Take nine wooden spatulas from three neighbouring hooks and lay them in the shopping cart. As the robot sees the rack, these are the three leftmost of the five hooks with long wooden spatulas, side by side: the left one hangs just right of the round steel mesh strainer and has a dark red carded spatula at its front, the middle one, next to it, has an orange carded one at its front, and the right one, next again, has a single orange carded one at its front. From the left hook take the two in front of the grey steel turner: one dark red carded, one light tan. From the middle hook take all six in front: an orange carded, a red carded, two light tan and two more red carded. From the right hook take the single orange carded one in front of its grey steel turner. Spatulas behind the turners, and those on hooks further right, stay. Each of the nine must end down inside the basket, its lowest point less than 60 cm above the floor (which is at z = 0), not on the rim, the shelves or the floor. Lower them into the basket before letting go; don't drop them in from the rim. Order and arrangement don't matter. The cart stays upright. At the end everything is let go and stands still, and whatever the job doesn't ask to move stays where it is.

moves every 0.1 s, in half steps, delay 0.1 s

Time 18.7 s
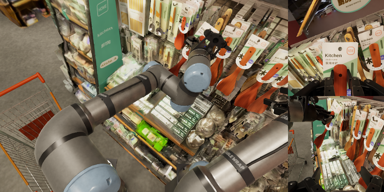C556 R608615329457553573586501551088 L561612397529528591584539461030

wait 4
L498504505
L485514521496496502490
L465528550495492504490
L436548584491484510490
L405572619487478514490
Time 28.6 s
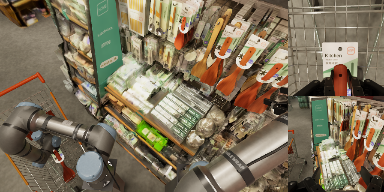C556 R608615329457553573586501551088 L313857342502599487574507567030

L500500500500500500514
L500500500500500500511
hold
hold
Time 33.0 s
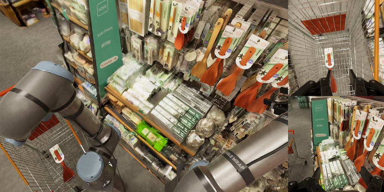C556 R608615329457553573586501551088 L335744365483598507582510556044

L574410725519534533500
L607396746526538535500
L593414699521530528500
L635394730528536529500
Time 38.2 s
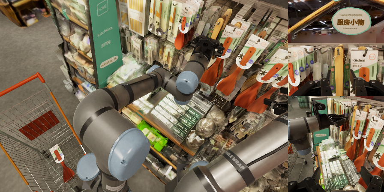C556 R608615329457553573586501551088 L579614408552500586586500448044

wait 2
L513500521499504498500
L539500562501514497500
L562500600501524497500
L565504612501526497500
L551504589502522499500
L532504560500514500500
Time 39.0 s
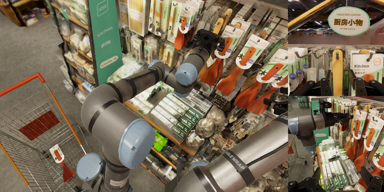C556 R608615329457553573586501551088 L584614415557499582582500443044

L517506536500508500500
L508506518
L503506512
L501504506
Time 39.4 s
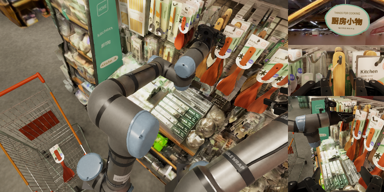C556 R608615329457553573586501551088 L588614422562498578579500438044

L500504504
hold
hold
hold
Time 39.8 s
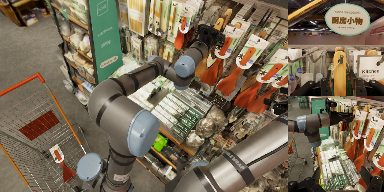C556 R608615329457553573586501551088 L588614422562498578578500438044

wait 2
L499500498500500500460
L499500498500500500460
L499500498500500500460
hold
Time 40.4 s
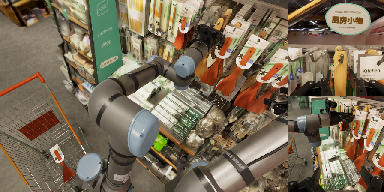C556 R608615329457553573586501551088 L588615423562499578578500438036

L500498500500500500471
L500498500500500500473
L502498499500500500473
L502498499500500500473
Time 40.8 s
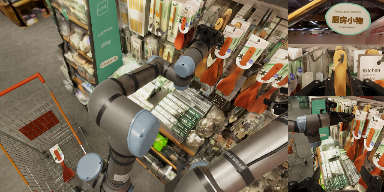C556 R608615329457553573586501551088 L588614422562499578578500438027

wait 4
L496496495495500504490
L492492491489500509490
L487492486484500513490
L485494485479502518490
L484498483477502518490
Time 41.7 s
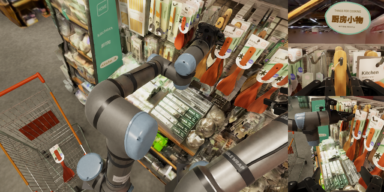C556 R608615329457553573586501551088 L587613422562503578578500438027

L483500481476502519490
L481502482474500522490
L481502482474500522490
L481500482474500522490
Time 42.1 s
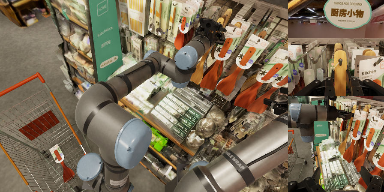C556 R608615329457553573586501551088 L586613419562516577578500437027

L481500482474500522490
L481498482476500521490
L481496482477500518490
L481490482481500517490
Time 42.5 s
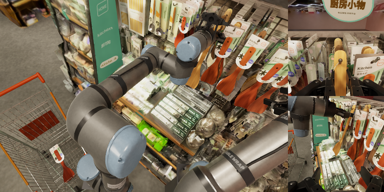C556 R608615329457553573586501551088 L584613417560530574578500437027

L482486484484500513490
L482482484487500510490
L483480486491500508490
L482480484493500505490
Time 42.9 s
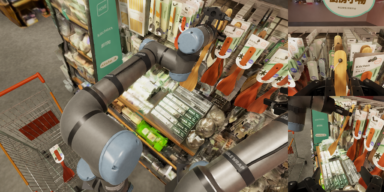C556 R608615329457553573586501551088 L582611414558538572578500437027

L482480484
L478482479
L474486474
L470490471
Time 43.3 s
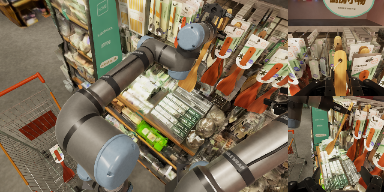C556 R608615329457553573586501551088 L580609412557541571578500437027

L469496468
L475500476
L476502475
L477502477
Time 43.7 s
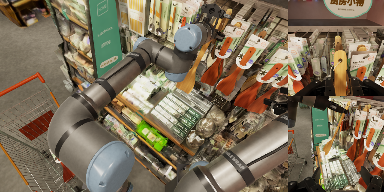C556 R608615329457553573586501551088 L577608408557541571578500437027

L478502479
L478502479
L481502480
L481502482
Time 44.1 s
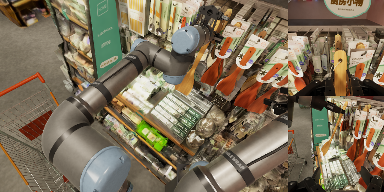C556 R608615329457553573586501551088 L574607406557541571578500437027

L482502484
L483502486
L486502487
L486502487
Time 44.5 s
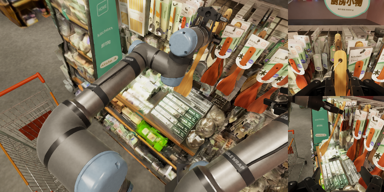C556 R608615329457553573586501551088 L572607403557541571578500437027

L486502488
L487504490
L490504491
L491504493
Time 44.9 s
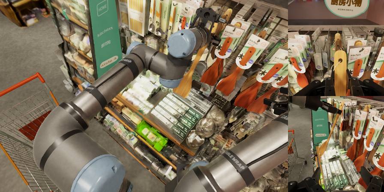C556 R608615329457553573586501551088 L571607402557541571578500437027

L491504493
L491504495
L491504495
L493502494
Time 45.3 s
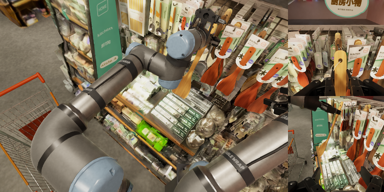C556 R608615329457553573586501551088 L570607401557541571578500437027

L493502494
L494502496
L494504496
L494504496
